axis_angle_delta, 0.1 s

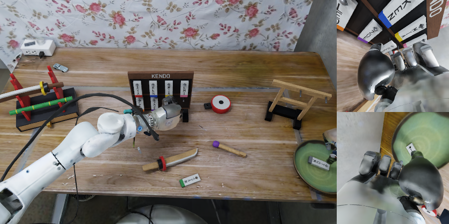R 403 -570 93, -3 -8 -100, -93 37 0, 39, tips 29 -134 247, 29 -184 246, 29 -143 144, 51 -138 138, 63 -148 117. L 591 -33 109, 92 -3 -39, 1 -100 10, 23, tips -42 153 228, -41 187 228, -14 157 133, 6 160 130, 24 168 117. Camera 32 -28 877, 57 0 -82, -1 -100 0

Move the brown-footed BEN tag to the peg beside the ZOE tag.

right position: 0.0 0.0 0.0; gripper: 4.1; thumb: 0.0 0.0 0.0; index: 0.0 0.1 0.0; little: 0.0 0.0 0.0
left position: 0.5 0.1 -0.3; rotation: -0.12 0.20 0.97 0.3; gripper: 0.5; thumb: 0.0 0.0 0.0
